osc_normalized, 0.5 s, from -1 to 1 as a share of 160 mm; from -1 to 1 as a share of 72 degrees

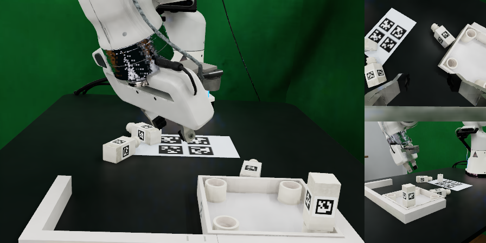R 492 -61 105, -25 40 -88, 84 54 1, 58. Camera 1087 -109 289, -95 10 -28, 9 99 5

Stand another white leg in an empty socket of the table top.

[-0.306, -0.326, -0.070, 0.077, 0.064, 0.147, -0.47]
